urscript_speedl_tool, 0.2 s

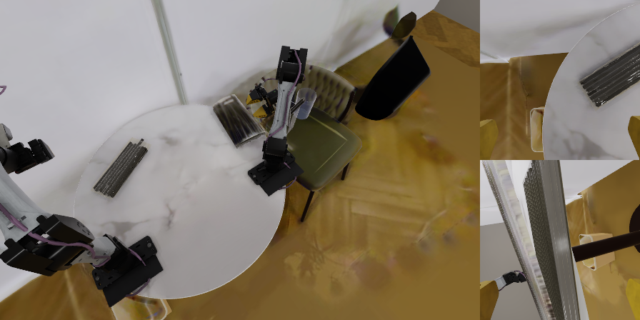R 56 854 776, -88 37 -30, 36 93 9, 92. L -573 577 323, -27 89 36, 81 1 59, 94. Camera 877, 0 86 51, 100 0 0

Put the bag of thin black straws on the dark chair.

speedl(in_tool([0.002, -0.004, 0.001, 0.01, 0.02, -0.02]), a=5) # right
rq_move(5) # right
speedl(in_tool([0.000, 0.000, 0.000, 0.00, 0.00, 0.00]), a=5) # left
rq_move(0) # left
